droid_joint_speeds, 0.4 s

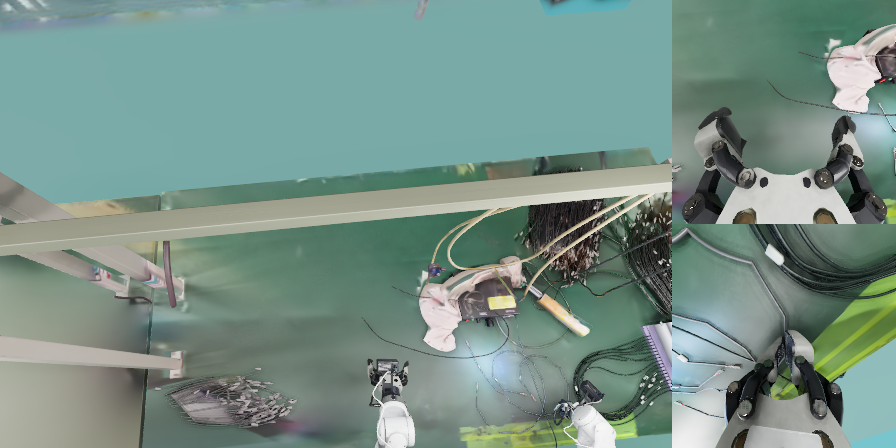R joints -115 -83 115 -124 -75 42 80, 186 -422 19, 14 -22 -97, -85 -53 0, 2. L joints 89 -59 -82 -127 61 16 -55, 454 239 223, 80 -14 -58, -16 -99 3, 120. Camera 427 423 1628, 37 -6 -93, -17 -99 0

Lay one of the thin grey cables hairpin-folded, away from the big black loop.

[-0.14, 0.08, 0.14, -0.40, 0.03, -0.16, 0.24, 1.00, 0.00, 0.00, 0.00, 0.00, 0.00, 0.00, 0.00, 0.00]
